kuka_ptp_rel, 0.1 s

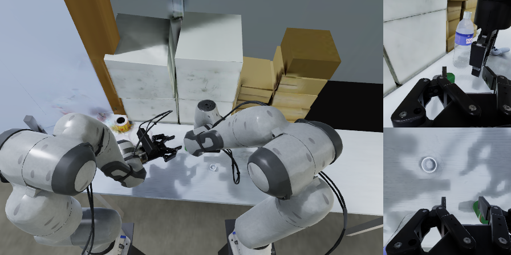R joints 20 -1 7 -150 1 148 30, 387 -112 103, -1 0 -100, 6 100 0, 56. L joints -1 -1 -20 -163 -136 118 -13, 393 9 167, 48 -84 -25, -87 -50 2, 62. Camera -160 -24 1126, 55 -4 -83, -3 -100 2

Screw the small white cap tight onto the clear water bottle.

R: PTP_REL {A1 -0.22, A2 -0.59, A3 -0.20, A4 -2.10, A5 -0.20, A6 1.57, A7 -0.93}
R: GRIP(55.3)
L: PTP_REL {A1 1.26, A2 -0.51, A3 1.45, A4 0.86, A5 7.02, A6 -3.17, A7 -2.78}
L: GRIP(56.7)
